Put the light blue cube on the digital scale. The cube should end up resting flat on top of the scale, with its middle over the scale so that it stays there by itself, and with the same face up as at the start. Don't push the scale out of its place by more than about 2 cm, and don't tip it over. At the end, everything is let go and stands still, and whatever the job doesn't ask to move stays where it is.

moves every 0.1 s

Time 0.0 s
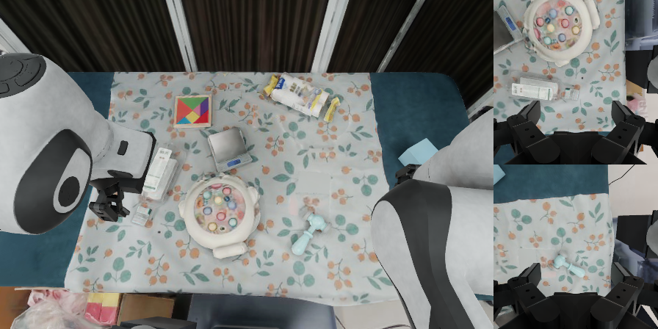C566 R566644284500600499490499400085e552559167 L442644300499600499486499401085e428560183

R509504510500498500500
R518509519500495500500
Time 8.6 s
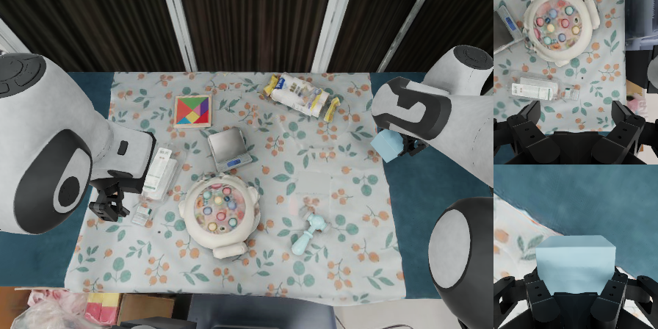C566 R596695351498600501551503414062e567570254 L442644300499600499486499401085e428560183

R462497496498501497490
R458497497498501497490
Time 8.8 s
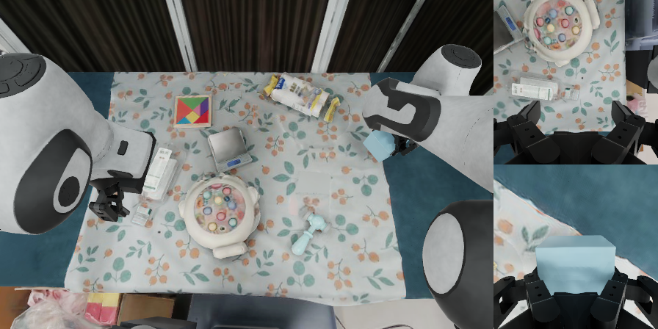C566 R591695351498600501551502414062e565569254 L442644300499600499486499401085e428560183

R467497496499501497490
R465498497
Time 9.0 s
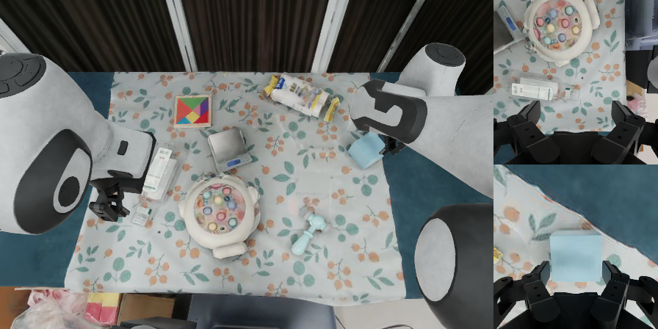C566 R584695352498600500551502414059e563569254 L442644300499600499486499401085e428560183

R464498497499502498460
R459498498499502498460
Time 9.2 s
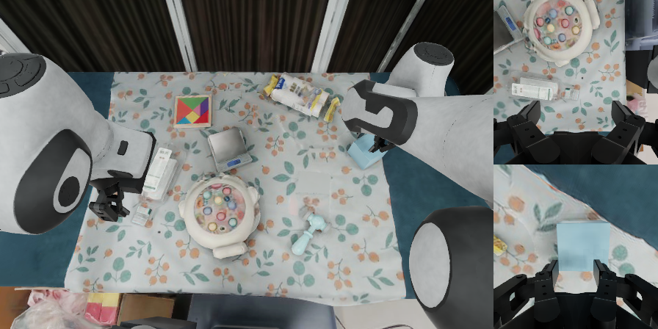C566 R579695352497600500551502414040e562569253 L442644300499600499486499401085e428560183

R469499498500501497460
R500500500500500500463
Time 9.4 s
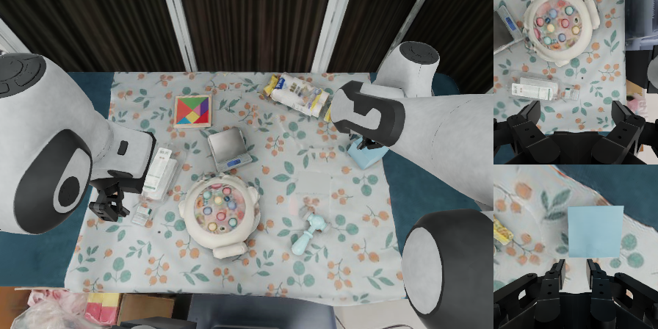C566 R573695352497600500551502414023e560569253 L442644300499600499486499401085e428560183

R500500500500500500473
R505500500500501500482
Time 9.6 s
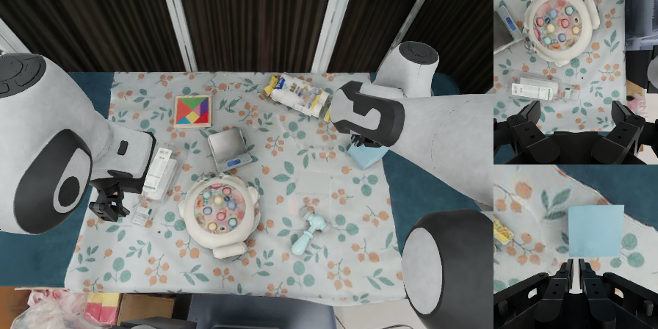C566 R574695352497600500551502414005e560569253 L442644300499600499486499401085e428560183

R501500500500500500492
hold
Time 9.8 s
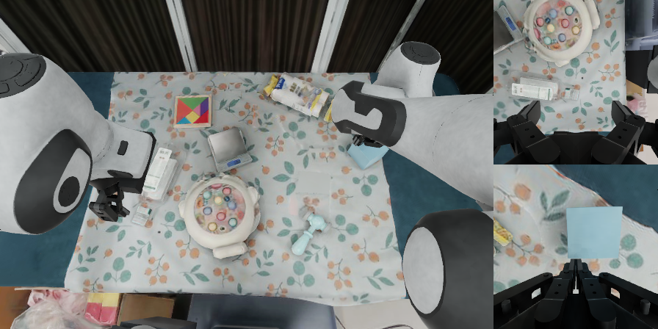C566 R574695352497600500550502414002e561569253 L442644300499600499486499401085e428560183

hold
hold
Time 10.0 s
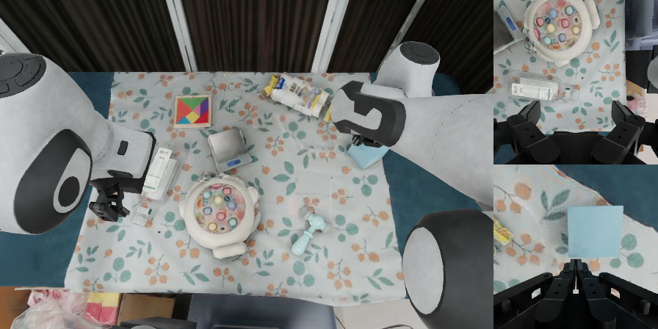C566 R574695352497600500551502414002e560569253 L442644300499600499486499401085e428560183

hold
hold
R510501500500499499540
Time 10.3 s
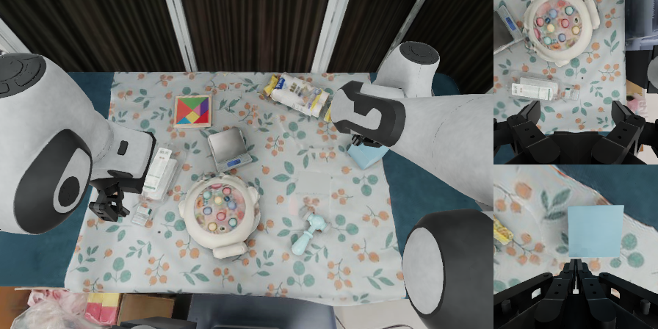C566 R574695352497600500551502414003e561569253 L442644300499600499486499401085e428560183

R517502500500499499540
R522502500500499498540
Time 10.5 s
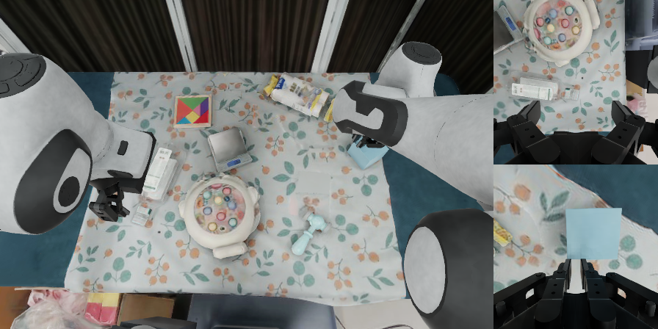C566 R576695352497600500551502414018e561569253 L442644300499600499486499401085e428560183

R523502501500499498540
R521503501500499498540
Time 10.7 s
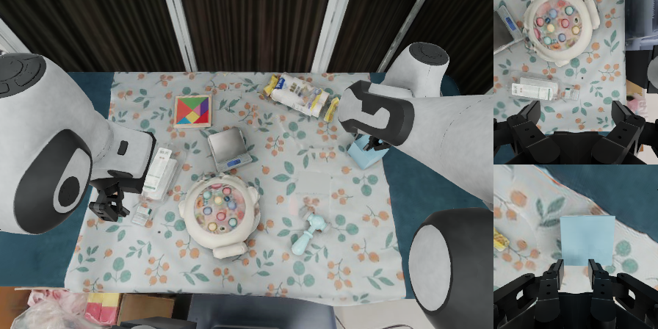C566 R579695352497600500551502414036e562569253 L442644300499600499486499401085e428560183

R518503502500498498540
R516503503500498497540
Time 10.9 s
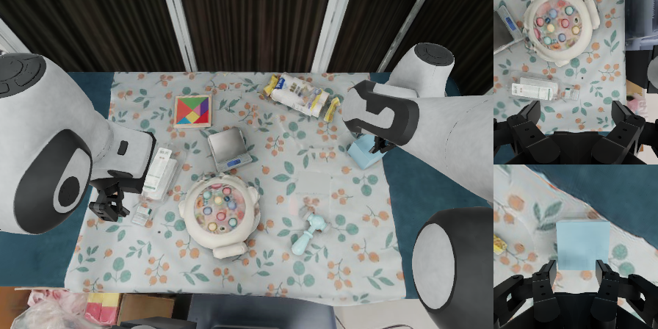C566 R581695351497600500551502414053e563569253 L442644300499600499486499401085e428560183

R515504504500498497536
R515504504500499497527
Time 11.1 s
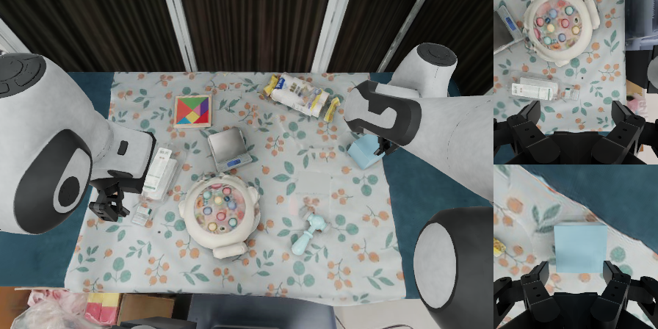C566 R582695351497600500551502414071e563569253 L442644300499600499486499401085e428560183

R516505504499499497519
R514505504499499497510
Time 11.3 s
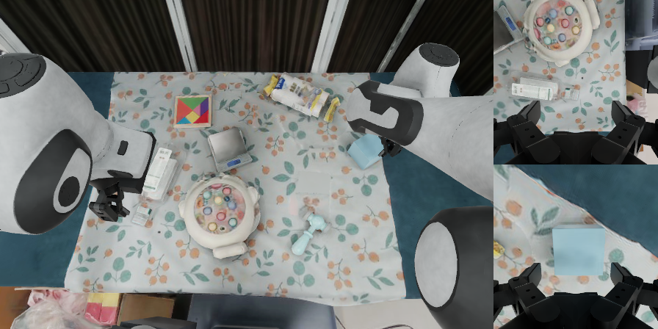C566 R583695351498600500551502414085e563569253 L442644300499600499486499401085e428560183

R512505504
R509505504
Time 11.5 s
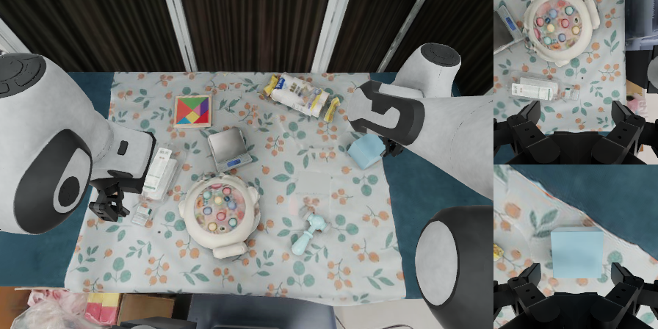C566 R584695351498600500551501414085e563569253 L442644300499600499486499401085e428560183

R507504504
R507504504
